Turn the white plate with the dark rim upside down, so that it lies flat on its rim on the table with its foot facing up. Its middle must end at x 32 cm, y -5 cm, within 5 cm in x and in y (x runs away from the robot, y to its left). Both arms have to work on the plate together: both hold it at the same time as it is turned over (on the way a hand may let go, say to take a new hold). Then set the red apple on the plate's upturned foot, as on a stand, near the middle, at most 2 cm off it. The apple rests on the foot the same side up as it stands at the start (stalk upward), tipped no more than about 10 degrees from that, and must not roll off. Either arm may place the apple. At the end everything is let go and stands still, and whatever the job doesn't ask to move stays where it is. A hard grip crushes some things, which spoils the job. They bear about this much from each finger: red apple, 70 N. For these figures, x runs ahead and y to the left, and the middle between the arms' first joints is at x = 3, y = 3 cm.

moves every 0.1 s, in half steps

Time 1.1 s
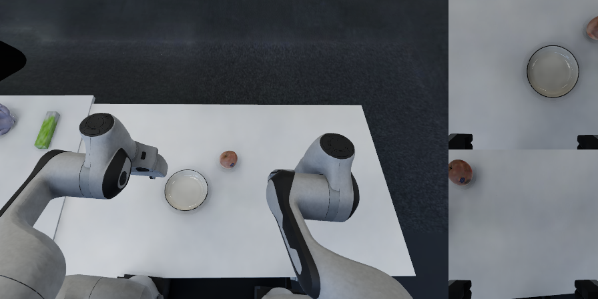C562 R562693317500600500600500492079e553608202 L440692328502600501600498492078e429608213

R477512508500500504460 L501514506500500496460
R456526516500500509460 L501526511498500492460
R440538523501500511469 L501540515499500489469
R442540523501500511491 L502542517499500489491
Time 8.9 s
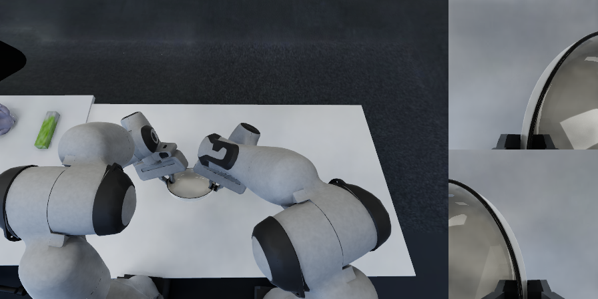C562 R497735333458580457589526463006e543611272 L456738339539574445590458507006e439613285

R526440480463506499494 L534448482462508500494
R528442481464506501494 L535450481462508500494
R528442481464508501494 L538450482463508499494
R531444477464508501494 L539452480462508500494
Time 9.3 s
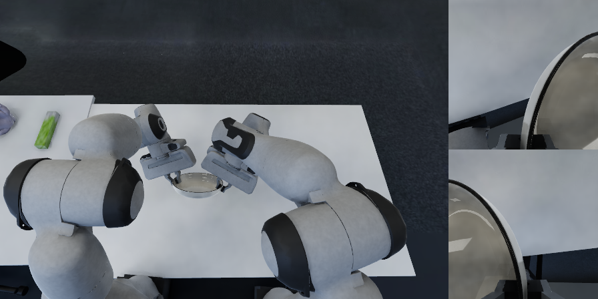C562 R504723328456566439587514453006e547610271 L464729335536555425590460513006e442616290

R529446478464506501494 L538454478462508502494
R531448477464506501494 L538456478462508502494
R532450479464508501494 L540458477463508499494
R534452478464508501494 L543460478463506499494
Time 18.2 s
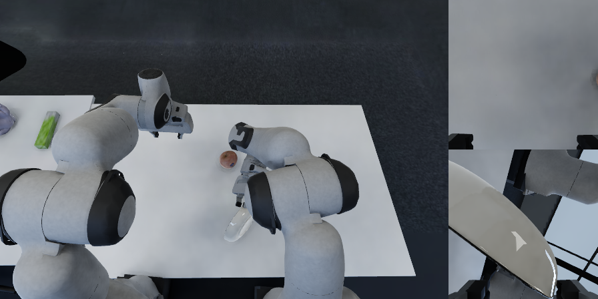C562 R523734316468521408533411468054e543629295 L453719380502599489600497492077e440611282

R524556503531492524515 L515534519528502506500
R500500500500500500509 L500500500500500500500
R500500500500500500505 L500500500500500500500
R504518503509498509500 L497488506
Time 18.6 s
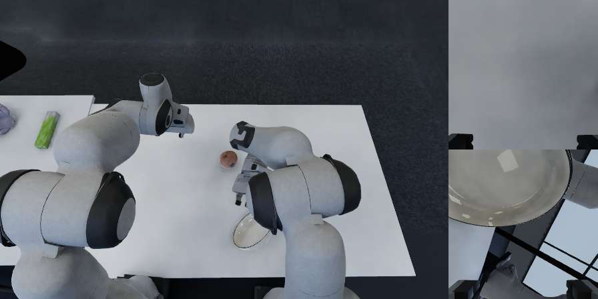C562 R523734316467522408537414466066e543629294 L453720382501600496600499492077e440610281

R503502496 L505510497
R501504502 L502510495
R500506500 L497496504
R500506500
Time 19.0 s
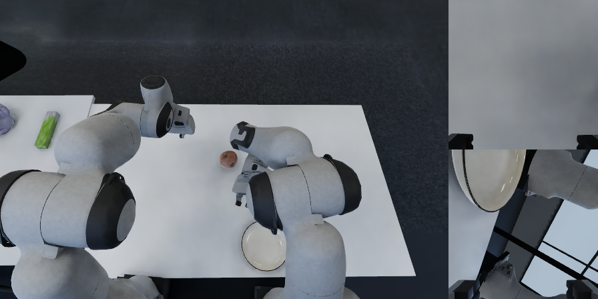C562 R523734316468521408538414467066e543629295 L454721381500600497600499492077e440610281

R500504500 L501504497
hold
hold
hold
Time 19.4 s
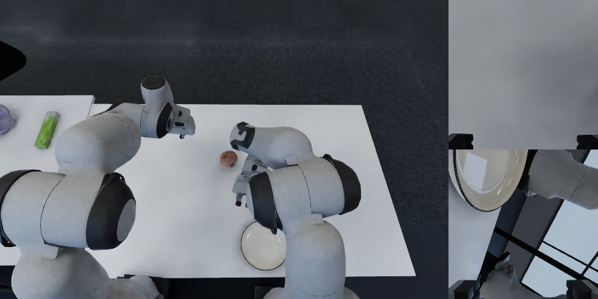C562 R523734316468521408538414467066e544628294 L454722381500600497600499492077e440610280

R507504496509494504463 L509504486501500497460
R512506494516490510463 L519506472500498496460
R522506486523486513479 L533508451501496493469
R528506481526484516500 L538508444501496493491
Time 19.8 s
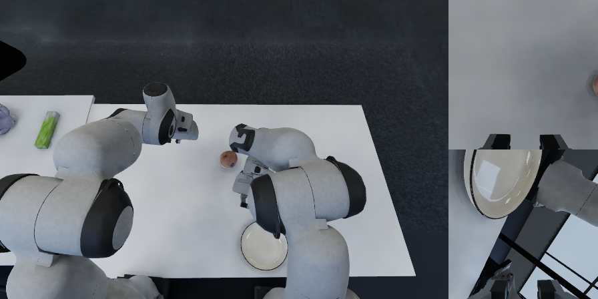C562 R527735315473531409547422460025e544625291 L458723375503600497600497493026e440609277

R532510479529482516507 L540510438501496493508
R530510480529484516500 L538512439501496493500
R518506486516490510500 L523506463502496495500
R518506486516490510500 L523506463501496493500
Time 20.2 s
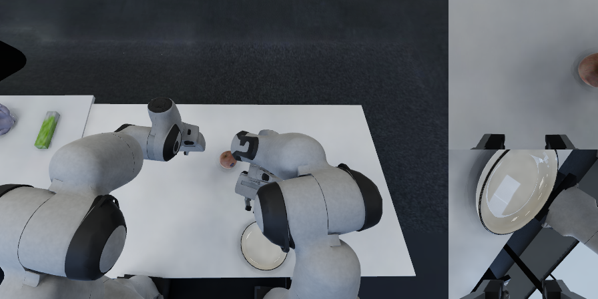C562 R532737312479544413559435453029e546619285 L465725364507600498600492496030e440606271

R525508487521486514500 L530506453501496493500
R522506486518490509500 L529506456502498495500
R523502483517490511500 L526506455502496495500
R528510488524486515500 L528506454499496494500
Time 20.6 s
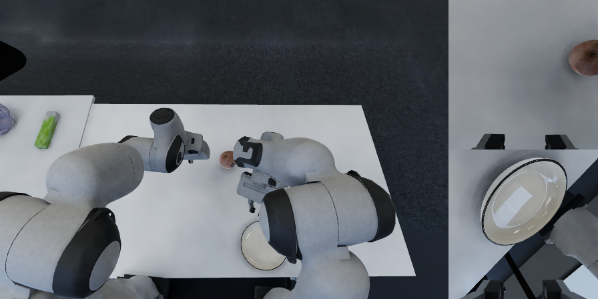C562 R537739310482554418569448450029e548615280 L470727355511599498599489498030e439605266

R522508486518490509500 L527506457499498494500
R522504482516490510500 L529506456502496495500
R525508487521484514500 L527508452501496493500
R522508486519490510500 L526508455502498495500
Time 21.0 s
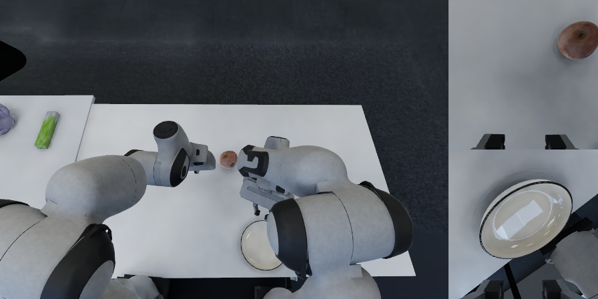C562 R542740307485564425578461450029e550611274 L477729345515599499599485499030e439603262

R525506483519492510500 L528506454502496495500
R528508488523486513500 L530506453501496493500
R524508485517490511500 L529506456499498494500
R522506482517490511500 L528508454502498495500
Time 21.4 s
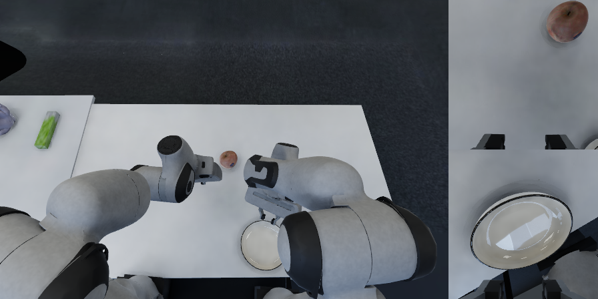C562 R547742305484573433584475453029e553608267 L482730336519598499598481501030e439603257

R526510489523486513500 L527510452501496493500
R522508486519490510500 L527508457501496493500
R524508481517490511500 L526508455502496495500
R526510489523484513500 L528508454499496494500
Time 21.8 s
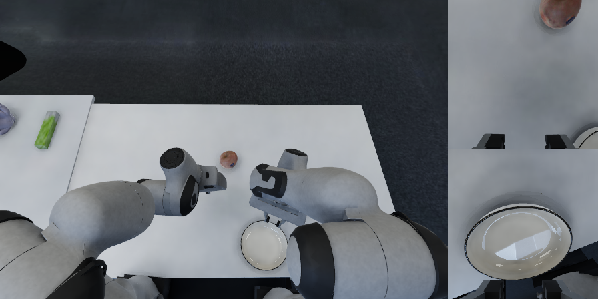C562 R551744303484581443590489458029e555605261 L488732327523597500597477503030e439602255

R521508489519490510500 L527510457
R520508483517490511500 L527510457502498495500
R523510488522484516500 L529512456501496493500
R519510488517490511500 L525510457502498495500
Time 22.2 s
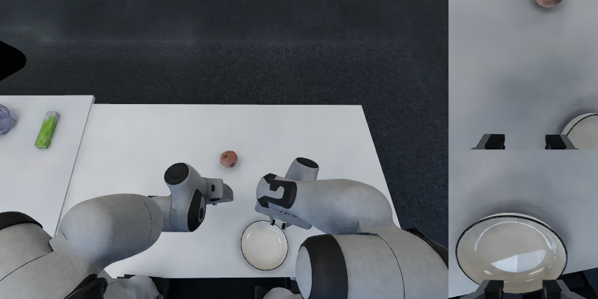C562 R556746301481587454594503467029e558604255 L494735317527596501596473505030e440602253

R520508483517492511500 L525512457502498495500
R519508490524486515500 L528512458501496493500
R517508489519492510500 L525512462499498494500
R517510484517490511500 L523514463502496495500
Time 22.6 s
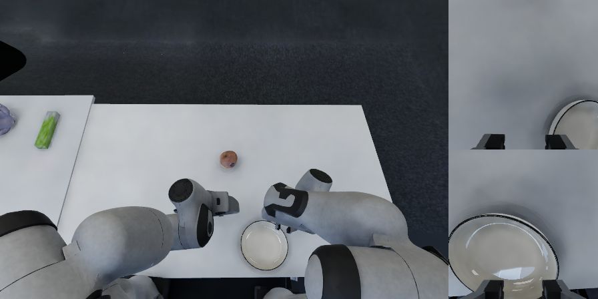C562 R560747299477591464596514476029e560603251 L499737309530595502595470507030e443602252

R516510492524482515500 L527516461501496493500
R526516484530484518500 L539522446503496492500
R526516480530484518500 L542526446501496493500
R518516486530484518500 L537524458500496491500
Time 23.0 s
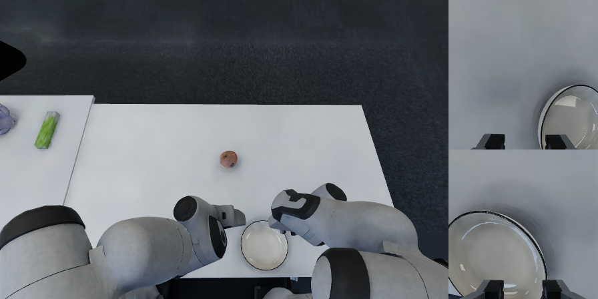C562 R565750297470593480595529493029e562603249 L506741299535594503593465509030e449604253

R515516490528484519500 L536526461500496491500
R514518488528482519500 L534528462503496492500
R515518490530482518500 L535528464503496492500
R511522492517492511500 L537538467502496495500
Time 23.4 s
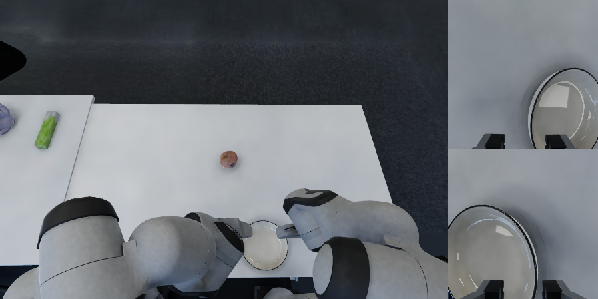C562 R568753294459591494591541511029e563603252 L512747291540592504591460511030e458607257

R509524491 L535542473
R506522495 L534540478
R503516496 L527528486
R502512495 L517516489
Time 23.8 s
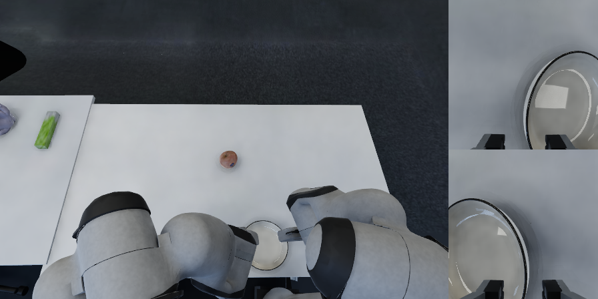C562 R570757293459591494590542512029e562605259 L518755286540592504591460512030e468612261

R501510497 L512516494
R499510498 L512518498
R497510499 L513520500
R497508499 L512516501
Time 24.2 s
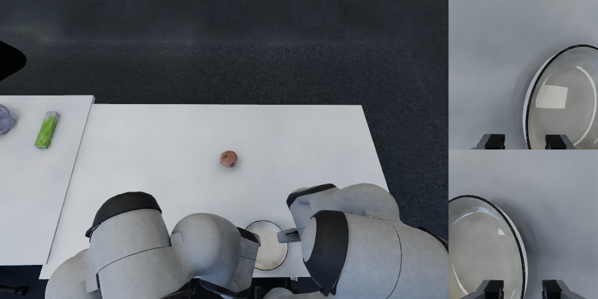C562 R569759293459591494590542512029e561606262 L520758285540592504591460512030e472614261

R500508500 L511512499
R499508498 L511512499
R499508498 L510514497
R497506499 L509514500
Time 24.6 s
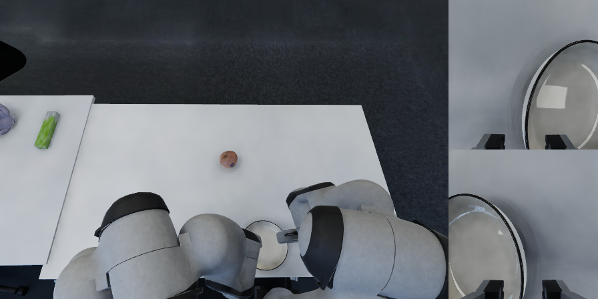C562 R569760292459591494590542512029e560607265 L521761285540592504591460512030e475616262

L507506501
L504500500
hold
hold
hold
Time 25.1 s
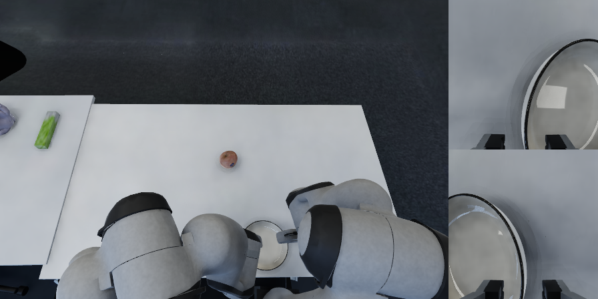C562 R569761292459591495590542512029e560607266 L522761285540592505591460512030e476617262

R495514498500500500494 L508510503500500500495
R489524497500500500494 L512520505500500500495
R487528496 L514526506
R491520500 L511522503
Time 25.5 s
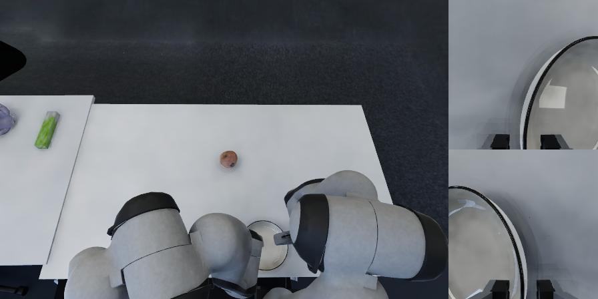C562 R567765292459591494590542512021e558610272 L523765286540592504591460512023e479619263

R494512501502500499496 L510514502499500498494
R494512501 L507512501499500498494
R493514499 L507514501e518510491
R496512500 L505514502500500500505e517510489
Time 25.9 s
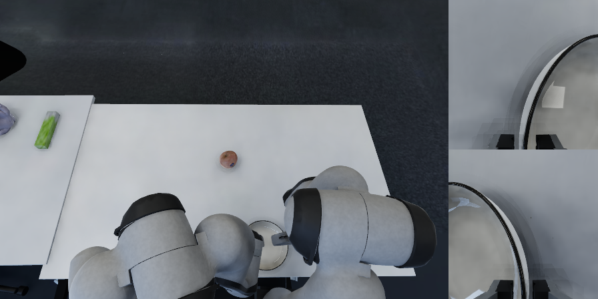C562 R566768291459591495590541512014e557612275 L525767286540591504591459512016e481621263

R497510499500500500496 L508512498500500500496
R496506502 L505510502
R496506500500500500494 L505506506500498500495
R496504500 L504504500
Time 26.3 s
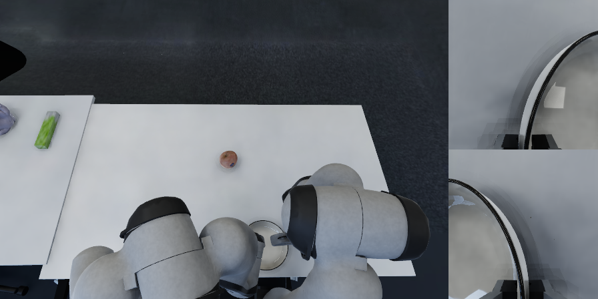C562 R565769291459591495590541512008e557613277 L525769286540592505591460512008e483622262

R498502501500500500491 L504504498500500500491
R498500501500500500492 L506502499499500498495
R498500501500500500492 L504500500499500498495
L504500500499500498495
L504502500
L504502500
L504500500
L504500500
L504500500
L504500500
L504500500
L504500500
L504500500
R496472500 L504472500
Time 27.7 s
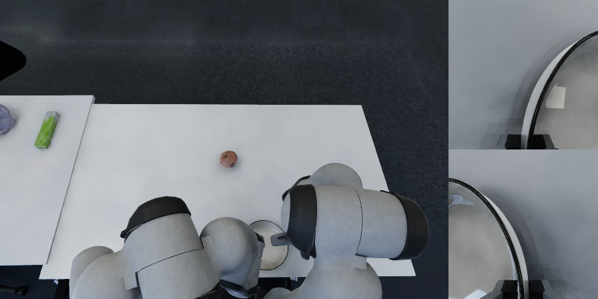C562 R566769291460591494591540512008e557612276 L525769286540592504591460512006e482621262

R496444500 L503444501
R494436501492502502492 L499434503493502499495
R494450497485506501492 L499446503485504497495
R495466496477504499492 L500464504480506497495
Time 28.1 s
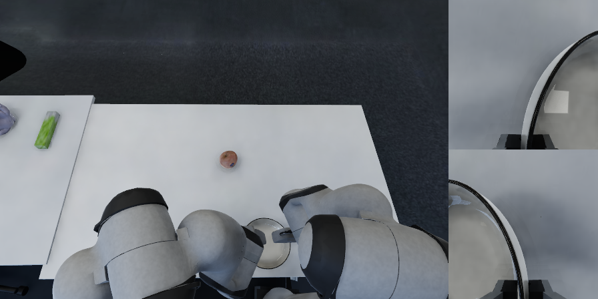C562 R565758292460591489591541507008e560605260 L525759287541591497591460513006e472615264

R495464498478504498492 L499462507480506497495
R494460497481504499492 L497458504480506497495
R493462495481504499492 L499460503480506497495
R495464498481504499492 L501462506480506497495
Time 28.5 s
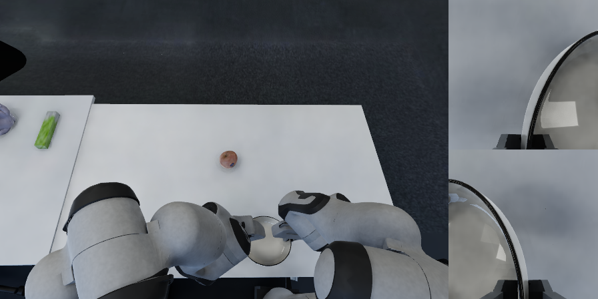C562 R564751291461589478592540499008e563603249 L524752288542589483591460515005e462610264

R495464498481504499492 L501462506481504499495
R489450501472508499492 L497448511474506498495
R487438500464510496492 L491436514466510495495
R484430504461508495492 L491430521461510495495
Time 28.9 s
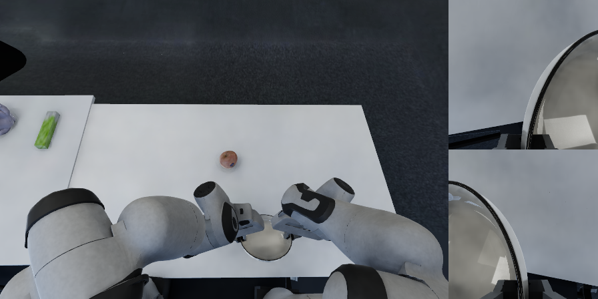C562 R562740291461584462592536485008e564602242 L522741290542582462591462519005e453606261

R485434506462508497492 L491434521463510494495
R484438504462508497492 L491442518464510496495
R483438507461508495492 L491440521464510496495
R481440508461508495492 L490442523464510496495
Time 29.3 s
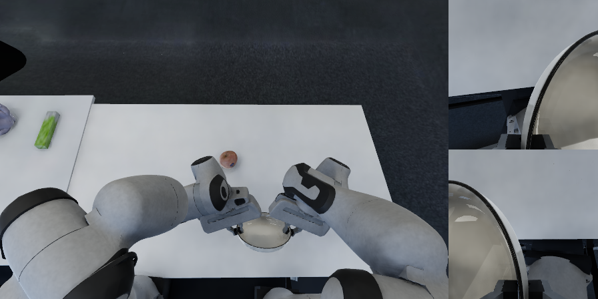C562 R559727292460571443591527470008e563602242 L518730293541567439591465522005e448605263

R481442508461508495492 L490446523461510495495
R480446508462510497492 L488450524461510495495
R479446511464510496492 L486452525464510496495
R477446512462510497492 L486452525464510496495
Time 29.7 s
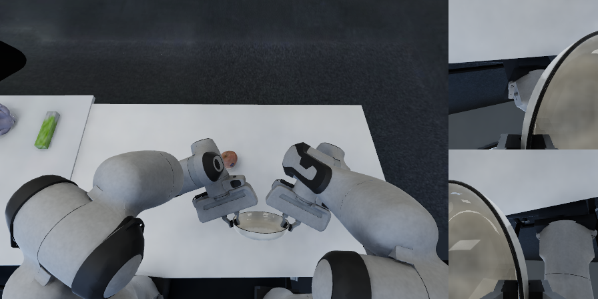C562 R555716294457555429589515457008e561603249 L515720297538546420592469525005e449608272

R479448511461508495492 L488454524464510496495
R476450515461508495492 L486458525464510496495
R476452515462508497492 L486462525464508496495
R475452513462510497492 L485462524462508497495
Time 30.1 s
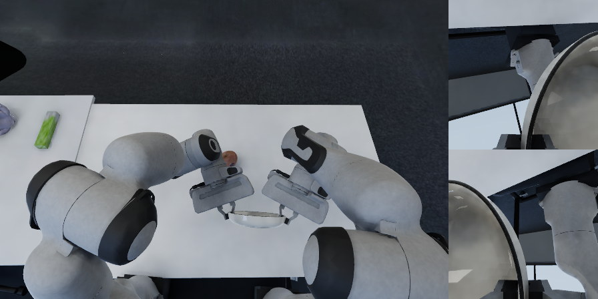C562 R551705297453535419586499449008e560605258 L511712301533521408593473527005e451613282

R475454513462510497492 L488464524464510496495
R476456515463510494492 L488468524464510496495
R477458517463508494492 L488470524464510496495
R477462517462508497492 L487472523462508497495
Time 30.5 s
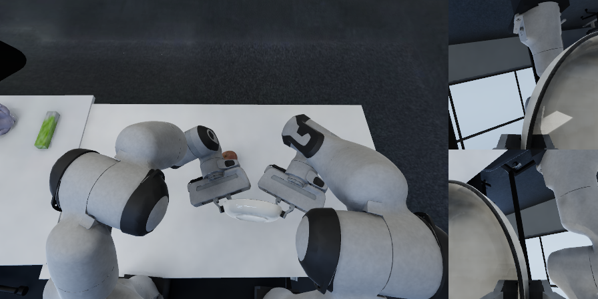C562 R546696300448513416582482446008e559607266 L507705305526494404594478527005e453621293

R477464517462510497492 L486474521462508497495
R479466516462510497492 L490478519464508496495
R481466515463510494492 L492478520464510496495
R481470515464510496492 L494482519464510496495
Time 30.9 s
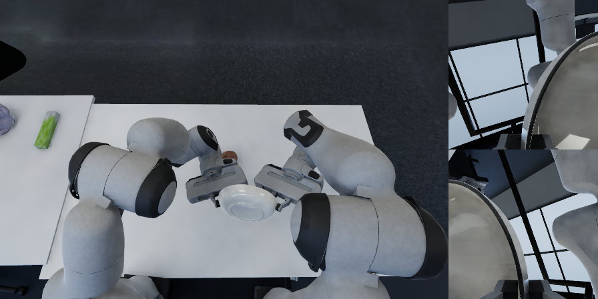C562 R542689303442492419578465448008e559610272 L503701308518467407595482525006e454629302

R482476514469508496492 L493486517469508496495
R487484509478506498492 L497490511478504498495e491526525
R490486507481504499492 L500490509482504500495e490520519
R490486507478506498492 L500490509482504500495
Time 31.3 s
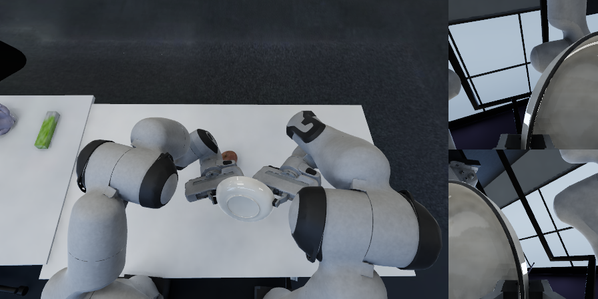C562 R539686305438480424575455451008e559612275 L501699310514451414596485524006e453636307

R490488507478506498492 L499496507480504497495
R491492505483504498492 L501498506483504498495
R491488505481504499492 L501494506483504498495
R490488507478506498492 L499494507479504499495
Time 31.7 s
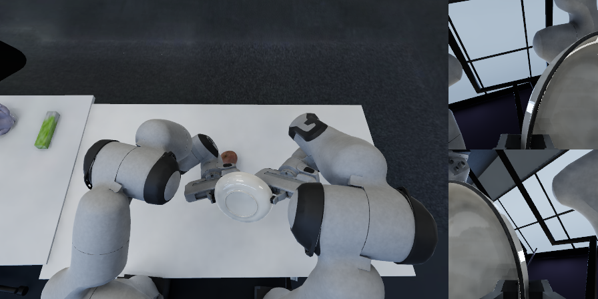C562 R537684307435470430572447456007e559613277 L500699311510439421596486522006e454640310

R494492505483504498492 L501498506484504499495
R496498500493502499492 L505500504494502501533
R499496498 L506496503503500501533
R499496498 L505494502503500501527
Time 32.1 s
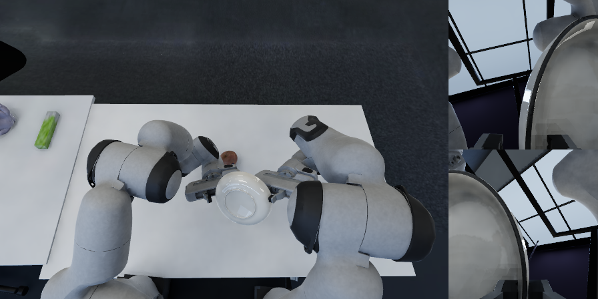C562 R536684307434467433571444457007e559614278 L500698312509436424597487522036e454642311

R502494499 L501500497500500500506
R502494499
R502494499
R502496499
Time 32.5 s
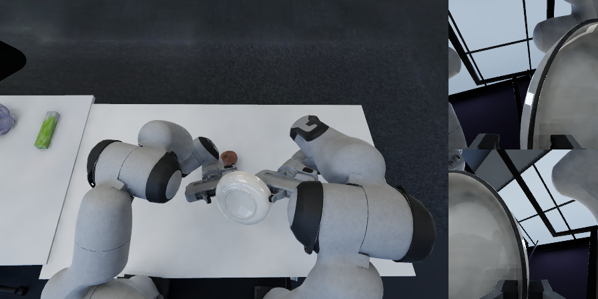C562 R537683307434467433571444457007e559614278 L500699312509435424597487522038e454642311

hold
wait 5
L497514515510500502500
L495526530517500502500
L493534542526502502500
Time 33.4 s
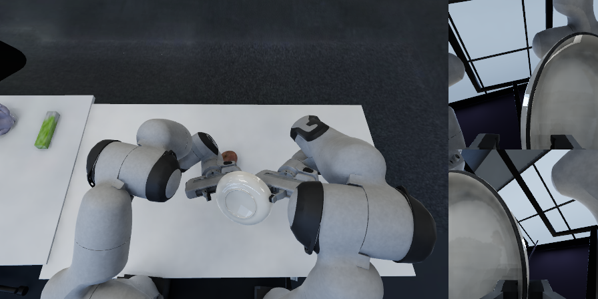C562 R537683307434467433571444457007e559614278 L500702316510443419597486522038e453643312

L495536541530502502500
L493524531533502503500
L490508523533502503500
L482500518536500504500
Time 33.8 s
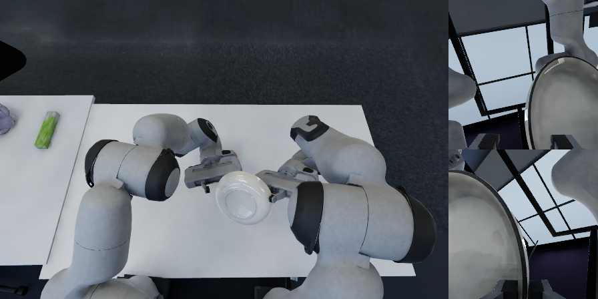C562 R537683307434467433571444457007e559614278 L498706322511465407597484518038e452642312

L479500520536500504500
R490518503496494493492 L472500524536502504500
R479536504493488486492 L469502523536502504500
R469558505492482480492 L467500524535502502540
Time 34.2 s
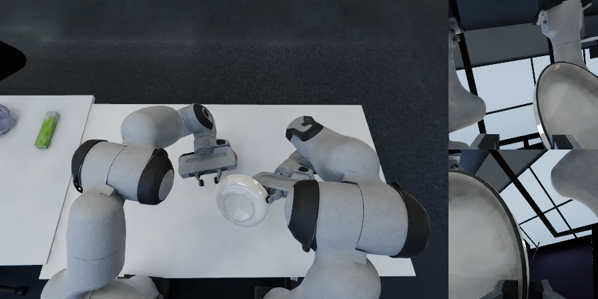C562 R534688307435469430569437464007e558615280 L493706328511491401598482513045e450635307

R465566507491480478492 L466496522533502503540
R479544507494486485492 L475500513520500503525
R479542507492486484492 L473500514522500502500
R476550506488482477492 L466504522529500503500
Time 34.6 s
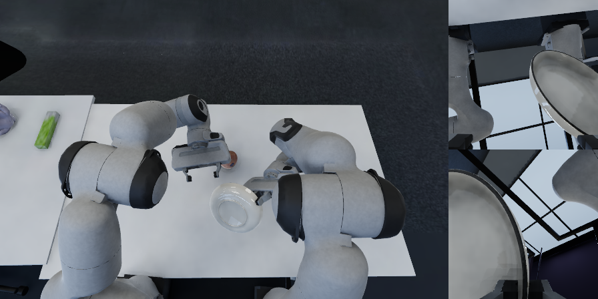C562 R529698308439473425562425477008e554620287 L487706332511511401598482509077e448629303

R476544506493486483492 L472498519524502503500
R475546504493484486492 L471492518522502502500
R477548508490482476492 L465508523529502503500
R471562509488478472492 L453506536538500503500
